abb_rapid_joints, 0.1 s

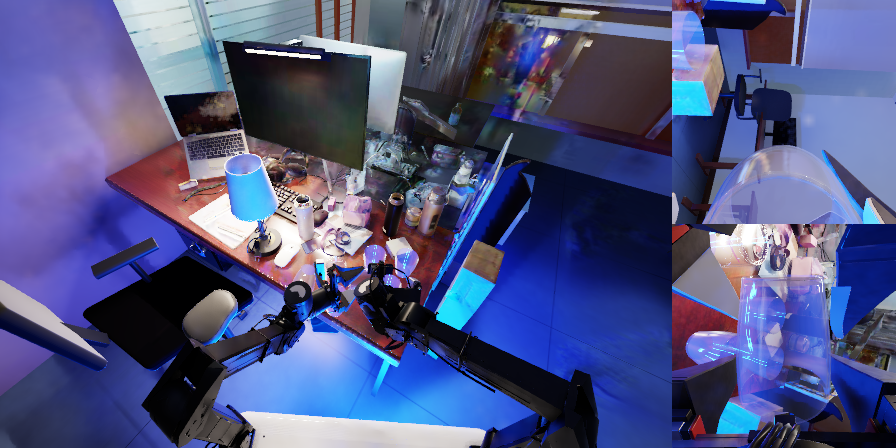R joints 54 91 76 -26 44 122, 349 -24 214, 87 4 -50, 50 0 87, 74. L joints -29 87 39 49 26 -91, 347 19 211, 57 -82 1, 2 3 100, 87. Camera -52 56 846, 69 4 -73, 6 -100 0
T_ROB_R: MoveAbsJ [53.9,91.4,76.4,-26.2,43.9,122.0], vmax, fine, tool0;
T_ROB_R: g_MoveTo 73.7;
T_ROB_L: MoveAbsJ [-29.3,87.1,38.9,49.3,25.7,-90.7], vmax, fine, tool0;
T_ROB_L: g_MoveTo 87.4;

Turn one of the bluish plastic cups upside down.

T_ROB_R: g_MoveTo 50.0;
T_ROB_L: MoveAbsJ [-29.1,87.3,39.3,50.0,25.4,-90.7], vmax, fine, tool0;
T_ROB_L: g_MoveTo 87.8;
